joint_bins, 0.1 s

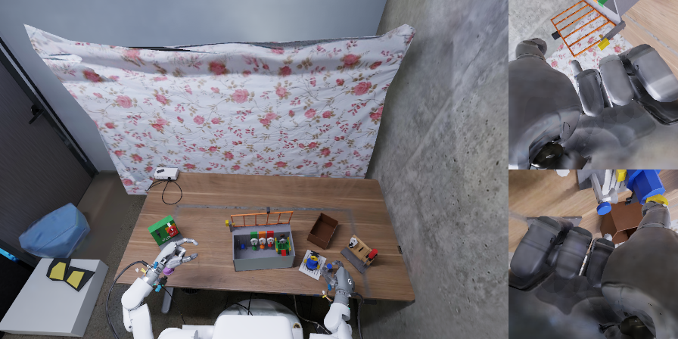R joints -112 -25 8 -148 -21 -37 -14, 364 -328 120, 54 29 -79, -50 86 -3, 57, tips -59 -128 236, -55 -195 236, -22 -137 133, -3 -139 130, 16 -145 125. L joints 85 4 -41 -128 -14 -2 -56, 360 254 302, 10 -96 -25, 97 15 -19, 40, tips -78 138 222, -77 188 222, -35 144 124, -15 144 123, 4 153 118. Camera -81 -19 1332, 65 3 -76, 3 -100 -2

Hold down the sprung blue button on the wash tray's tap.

129 127 127 128 128 126 129 163 128 128 128 128 128 128 128 128 128 128 128 128 128 128 128 128 128 128 128 128 128 128 113 128 128 128 128 128 128 128 128 128 128 128 128 128 128 128
